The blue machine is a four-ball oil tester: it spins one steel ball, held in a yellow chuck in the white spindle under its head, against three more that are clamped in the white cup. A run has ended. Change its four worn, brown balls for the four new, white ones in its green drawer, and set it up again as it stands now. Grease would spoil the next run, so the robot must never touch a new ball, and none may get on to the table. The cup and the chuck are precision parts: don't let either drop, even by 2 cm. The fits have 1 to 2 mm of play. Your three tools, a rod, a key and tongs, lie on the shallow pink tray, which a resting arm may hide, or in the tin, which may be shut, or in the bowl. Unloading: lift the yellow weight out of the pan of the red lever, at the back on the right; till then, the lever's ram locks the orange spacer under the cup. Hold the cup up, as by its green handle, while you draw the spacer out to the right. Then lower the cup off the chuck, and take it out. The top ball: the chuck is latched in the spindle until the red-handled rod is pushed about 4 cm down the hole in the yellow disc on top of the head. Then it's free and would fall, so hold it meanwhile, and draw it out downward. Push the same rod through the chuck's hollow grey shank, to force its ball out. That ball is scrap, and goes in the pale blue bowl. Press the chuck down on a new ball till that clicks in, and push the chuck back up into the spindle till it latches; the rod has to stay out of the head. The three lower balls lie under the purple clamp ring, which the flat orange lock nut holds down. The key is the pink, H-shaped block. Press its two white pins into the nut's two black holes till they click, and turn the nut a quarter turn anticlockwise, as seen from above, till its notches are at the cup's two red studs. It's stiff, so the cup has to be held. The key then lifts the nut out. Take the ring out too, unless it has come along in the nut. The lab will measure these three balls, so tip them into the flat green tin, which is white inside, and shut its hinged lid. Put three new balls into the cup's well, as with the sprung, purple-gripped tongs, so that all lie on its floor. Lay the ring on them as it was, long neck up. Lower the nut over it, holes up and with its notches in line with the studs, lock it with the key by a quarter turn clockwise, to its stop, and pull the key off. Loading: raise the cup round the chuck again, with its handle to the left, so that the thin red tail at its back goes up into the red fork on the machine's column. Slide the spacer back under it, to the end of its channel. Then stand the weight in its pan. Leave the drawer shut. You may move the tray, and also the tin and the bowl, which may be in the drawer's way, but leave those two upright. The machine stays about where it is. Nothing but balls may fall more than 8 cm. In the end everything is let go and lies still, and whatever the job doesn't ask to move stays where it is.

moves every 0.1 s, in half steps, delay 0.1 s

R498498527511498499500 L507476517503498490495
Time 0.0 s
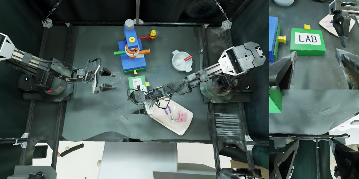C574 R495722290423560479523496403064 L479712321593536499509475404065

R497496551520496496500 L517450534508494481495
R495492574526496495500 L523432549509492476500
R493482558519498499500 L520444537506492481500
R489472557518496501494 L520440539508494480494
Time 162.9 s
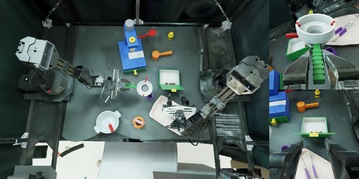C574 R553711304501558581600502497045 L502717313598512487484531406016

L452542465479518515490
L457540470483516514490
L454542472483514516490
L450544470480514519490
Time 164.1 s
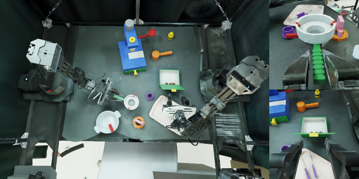C574 R553711304501558581600502497045 L486732301591522465464500407016

L495528503
L497524503
L498522501
L499520502
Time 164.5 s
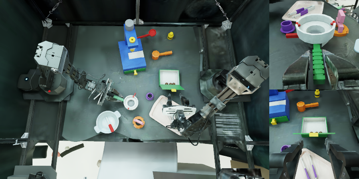C574 R553711304501558581600502497045 L485735301591523465464499407016

L501516504
L501508502
L501506502
L502504501
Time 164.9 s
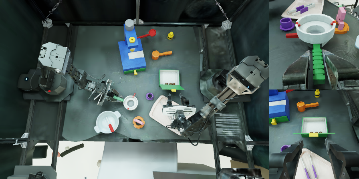C574 R553711304501558581600502497045 L485737301591523465464499407016

L501504502
L501504502
L502504501
hold
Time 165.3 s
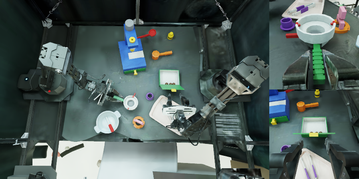C574 R553711304501558581600502497045 L485737302591524465464500407016

hold
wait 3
L498508499499502502490
L498516499
L499514502
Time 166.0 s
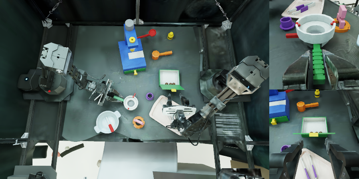C574 R553711304501558581600502497045 L485739301590524464463500407016

L501514504
L501514504
L501510504
L503510505
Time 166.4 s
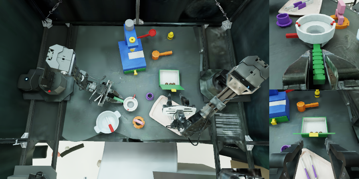C574 R553711304501558581600502497045 L485741301590524464463500407016

L503510505
L501506504
L502502507
L501502504
